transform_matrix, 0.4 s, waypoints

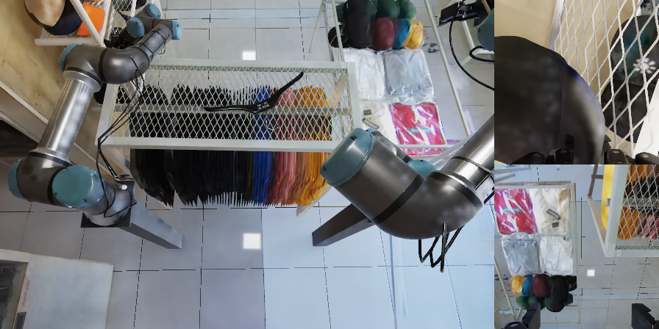R 373 -551 692, 47 -1 -88, 2 100 0, 87. L 829 645 65, -16 76 -63, 21 -59 -78, 26. Camera -259 17 1338, 35 -1 -94, -2 -100 0
right matrix: -0.885 0.024 0.466 0.373 0.023 1.000 -0.008 -0.551 -0.466 0.004 -0.885 0.692; gripper: 0.087
left matrix: 0.965 0.207 -0.163 0.829 0.257 -0.593 0.763 0.645 0.062 -0.778 -0.625 0.065; gripper: 0.026

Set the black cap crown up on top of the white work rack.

right gripper: 0.088
left matrix: 0.995 0.100 -0.018 0.833 0.076 -0.619 0.782 0.497 0.067 -0.779 -0.624 0.092; gripper: 0.000
